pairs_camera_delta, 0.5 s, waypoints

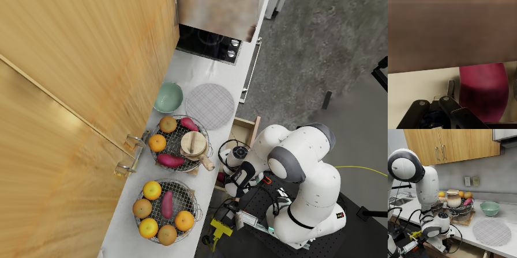R 169 265 1433, -7 49 87, -30 82 -49, 68. Camera 1510, 0 -27 -96

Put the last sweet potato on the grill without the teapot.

position x=-2 y=-1 z=+5 rotation rx=+0.3 ry=-1.4 rz=-1.9 grip=-1
